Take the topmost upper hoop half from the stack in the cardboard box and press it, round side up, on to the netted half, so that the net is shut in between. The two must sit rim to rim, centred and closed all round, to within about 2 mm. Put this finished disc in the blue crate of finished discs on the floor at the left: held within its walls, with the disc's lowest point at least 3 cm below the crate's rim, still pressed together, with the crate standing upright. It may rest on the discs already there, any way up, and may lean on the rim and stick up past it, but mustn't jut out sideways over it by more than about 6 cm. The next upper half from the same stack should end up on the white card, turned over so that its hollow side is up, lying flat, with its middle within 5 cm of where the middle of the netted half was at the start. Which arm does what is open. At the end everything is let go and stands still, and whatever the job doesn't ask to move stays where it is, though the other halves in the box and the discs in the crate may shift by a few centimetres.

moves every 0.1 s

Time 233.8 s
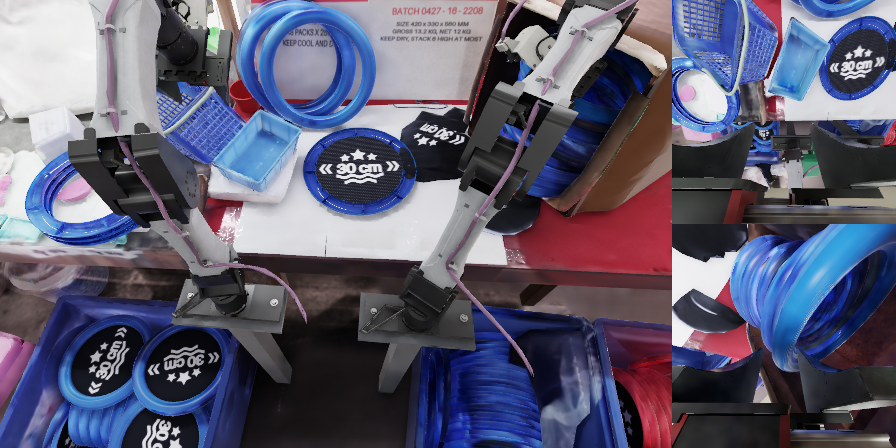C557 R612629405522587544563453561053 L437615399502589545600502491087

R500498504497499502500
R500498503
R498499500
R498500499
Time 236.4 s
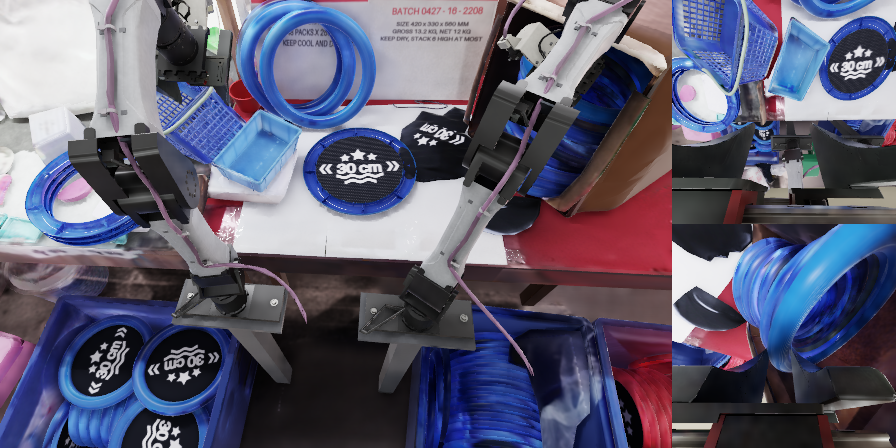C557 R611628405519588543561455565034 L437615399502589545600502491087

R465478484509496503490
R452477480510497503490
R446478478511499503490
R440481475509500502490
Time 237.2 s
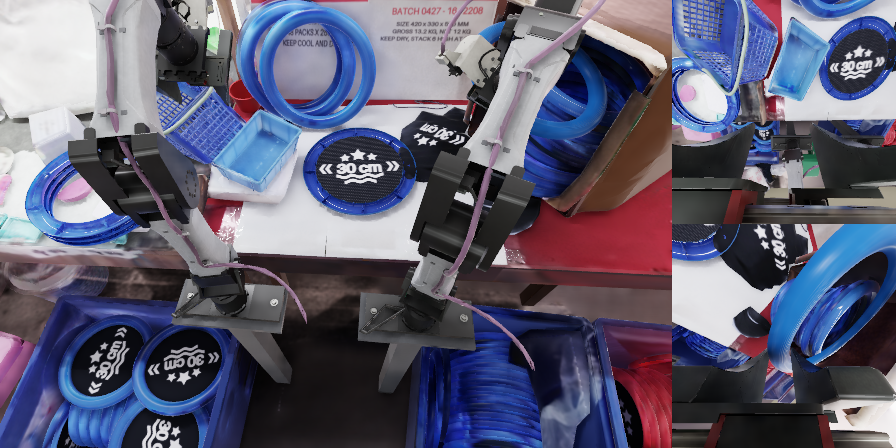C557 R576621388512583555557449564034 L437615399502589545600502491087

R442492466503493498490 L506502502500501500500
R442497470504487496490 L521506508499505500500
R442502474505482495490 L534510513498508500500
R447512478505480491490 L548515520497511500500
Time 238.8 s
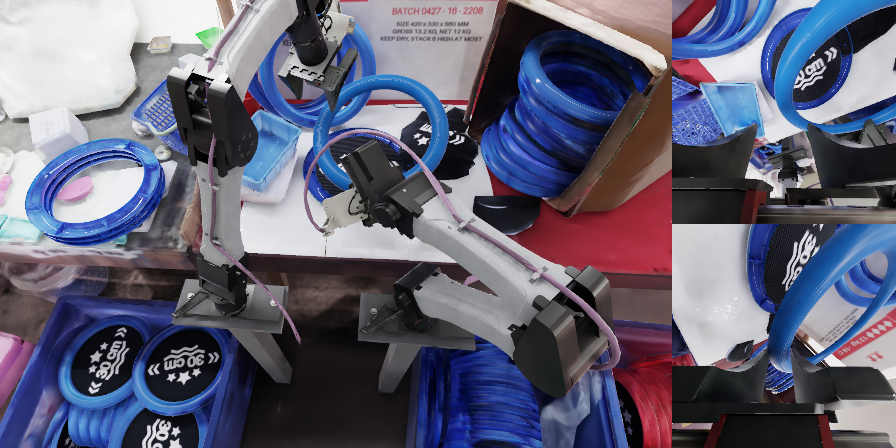C557 R527652374504571570466435568034 L488633418518594528586499449079

R504493502504501497490 L506493503502501498500
R504494502503501498490 L506495502
R503495501503501498490 L506496502
R503496501503501499490 L505496501
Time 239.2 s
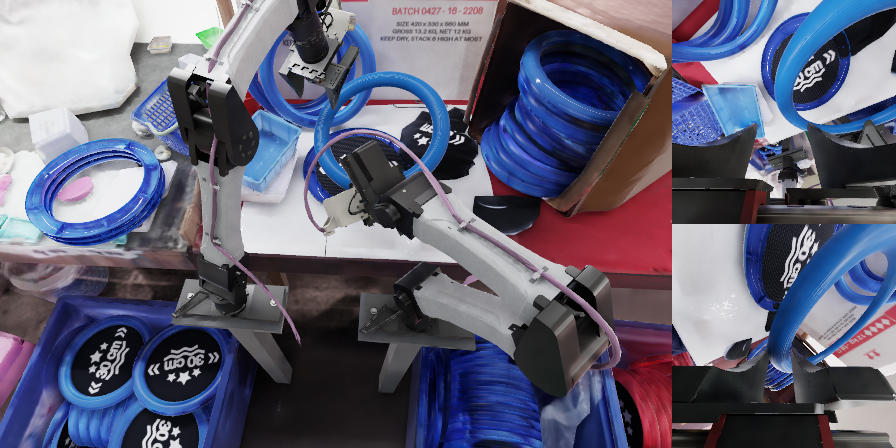C557 R528652374506570571465435567034 L489632418518594529586499448079

R502497501 L504498501
L502499500
hold
hold
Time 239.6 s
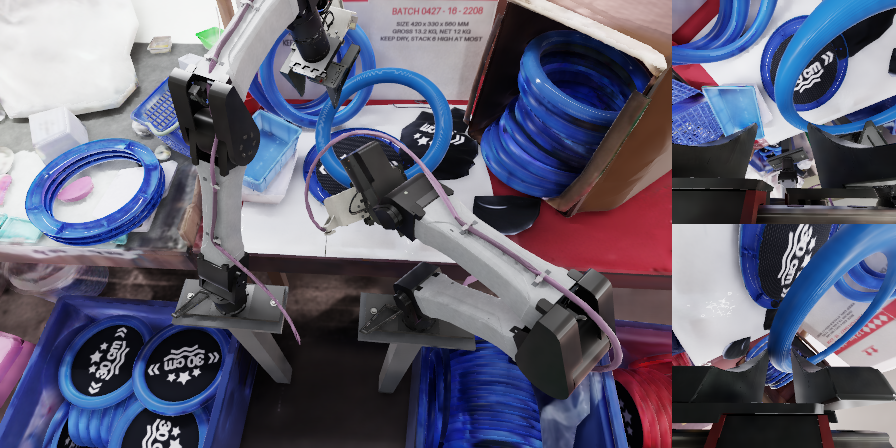C557 R528651375506569573466433566034 L490632418519594529585499448079

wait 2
L502504502
L504509504501499499500
L506517508
L506524507
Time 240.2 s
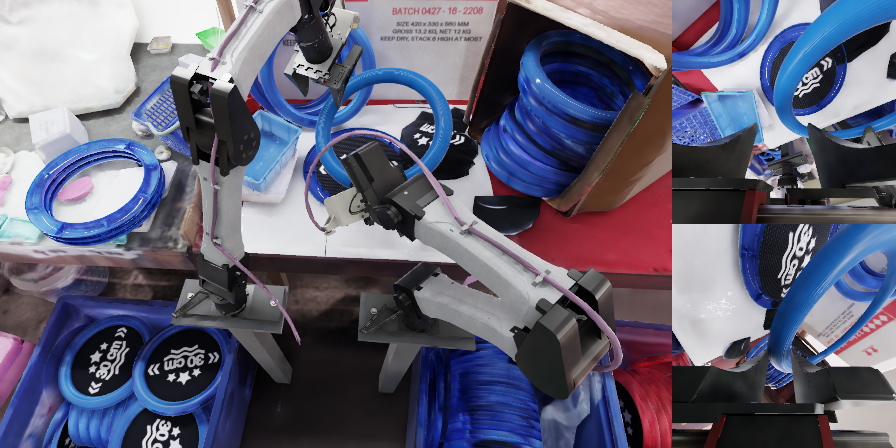C557 R528651375506569573466433566034 L492634421521593531585499448079

L503519503
L502519502
L502519503
L501518501
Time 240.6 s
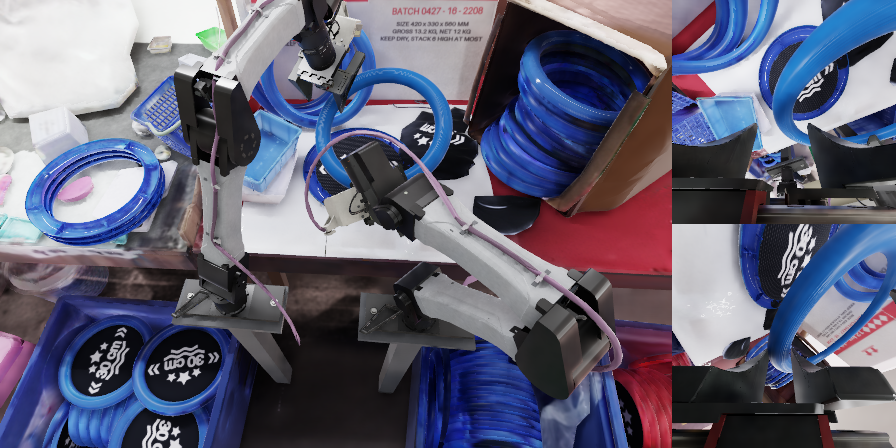C557 R528651375506569573466433566034 L493638422521593531586498448079

L501516501
L501516501
L501516501
L501517501
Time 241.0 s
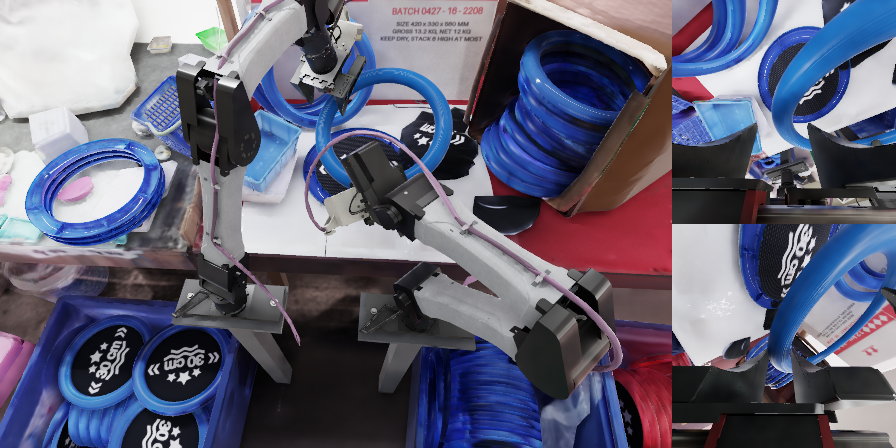C557 R528651375506569573466433566034 L494641423521593532586498448079

L500514500
L500515500
L500516500
L500515500
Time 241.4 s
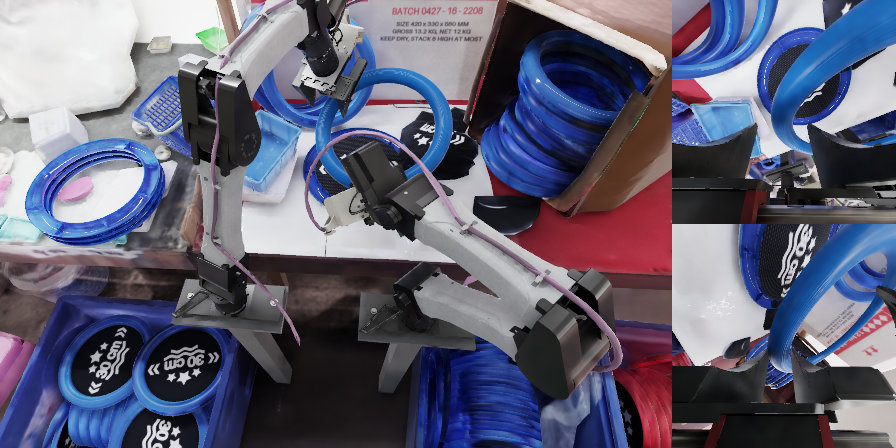C557 R528651375506569573466433566034 L494643424521593532586498448079

L499513499
L499510499
L499509499
L499509499
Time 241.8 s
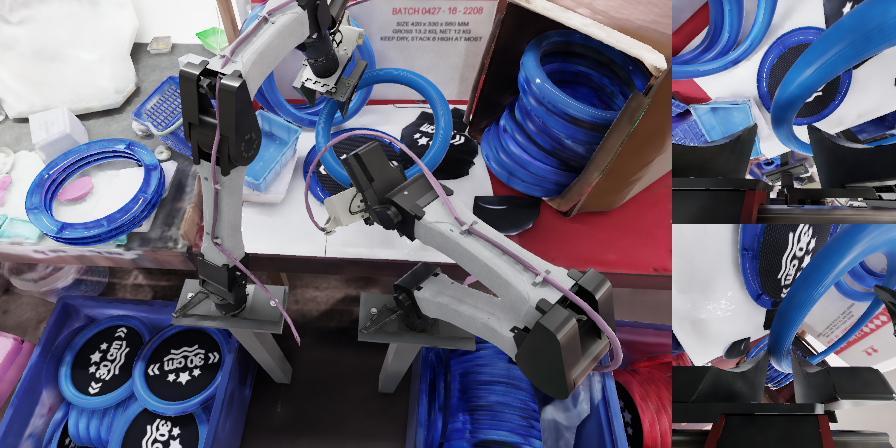C557 R528651375506569573466433566034 L494644424521593531586498448079

L499509499
L499508499
L499504499
hold
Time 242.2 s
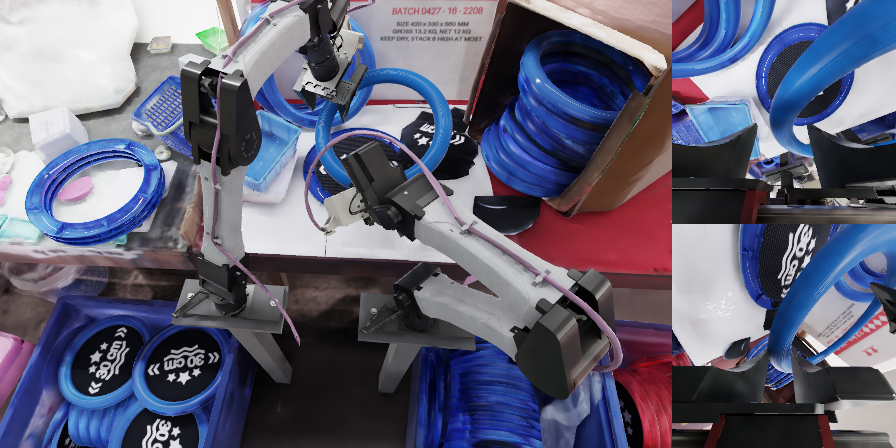C557 R528651375506569573466433566034 L494646423520593530586498448079

hold
hold
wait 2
L500500500501500500460
L500500500501500500460
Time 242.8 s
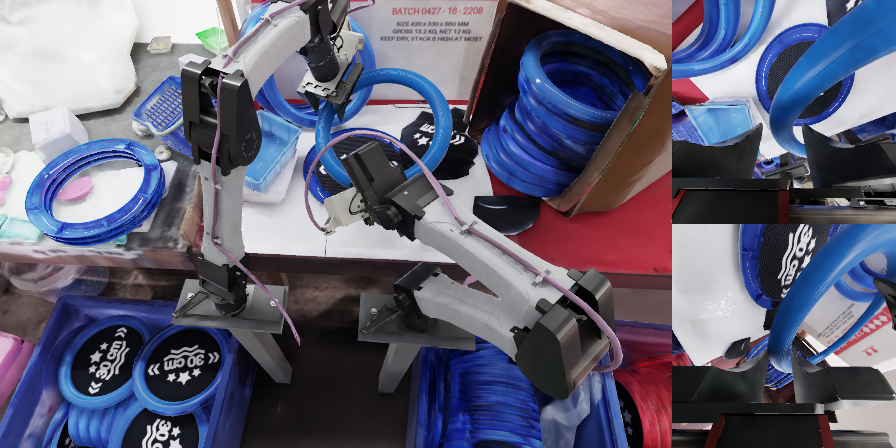C557 R528651375506569573466433566034 L494647424520593530586498448051

L499499500501500500460
L499496500501500500460
L498496501501500500465
L499496501501500500465
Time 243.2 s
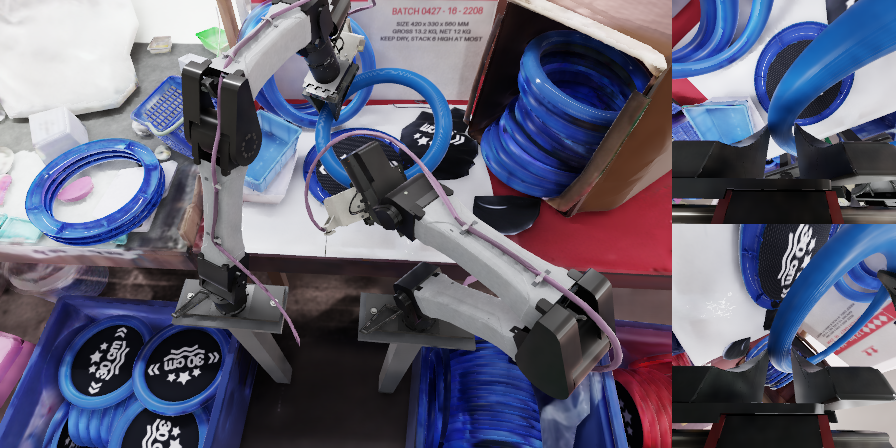C557 R528651375506569573466433566034 L494647423520593530586498448036

L499496501501500500465
L499496501
L499496501
L499496501
L499496501
L499497501
L500497501
L500497500
L500497500
L500497501
L500497500
L500497500
L500497500
L500497500
L500497500
L500498500
L500498500
L500498500
L500498500
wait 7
R500500500499500500505
hold
hold
hold
hold
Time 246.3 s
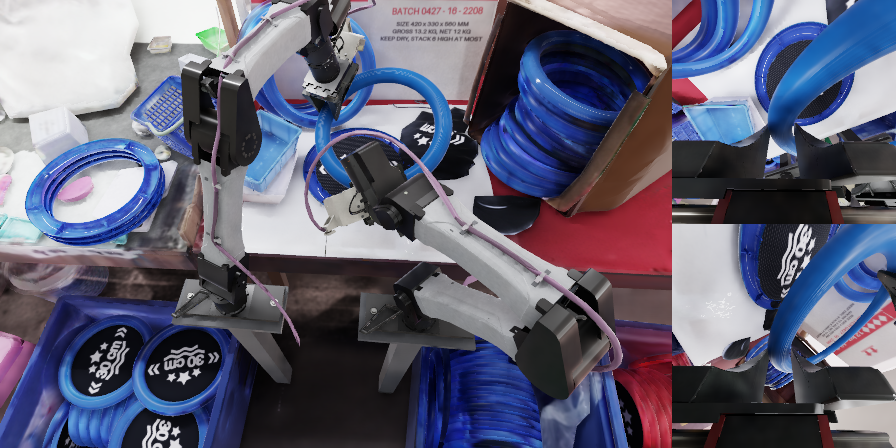C557 R528651375506568573465433566034 L494647423520593530586498448036

R499499499500500500522
R499498498500500500522
R499491492500500500515
R498483486 L500505500
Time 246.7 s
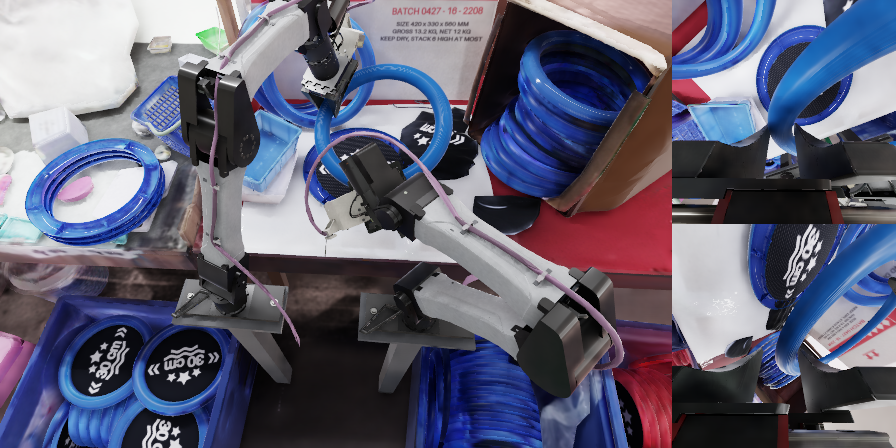C557 R528651372506571570463437568055 L494644423521593531585498447036

R500480483503501503500 L499507501
R503481482505503504500 L499507503
R506500491503502507490 L492508509497499497490
R505517502501501510490 L486510513494500495490
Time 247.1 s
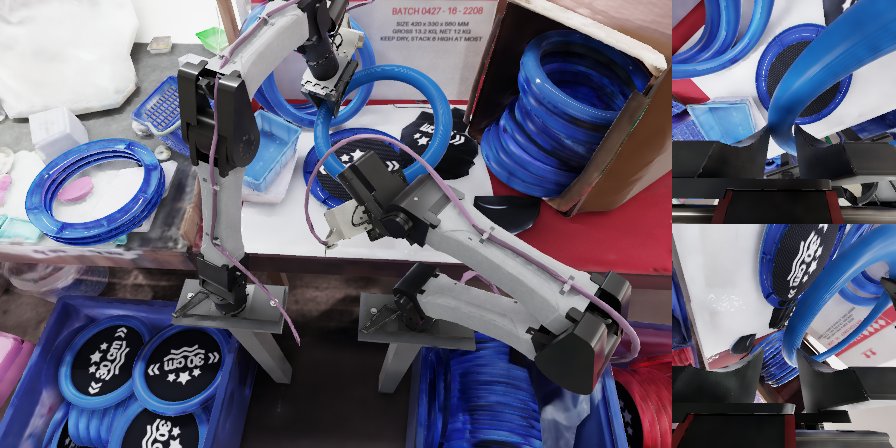C557 R528649367503571570465435567049 L493644424522593531586497448036

R504520504499500508494 L488510512495501495490
R500531506495494504487 L491515510492504494490
R494534512495492506487 L493520508489505493490
R494542514493490507492 L492522510488506492490
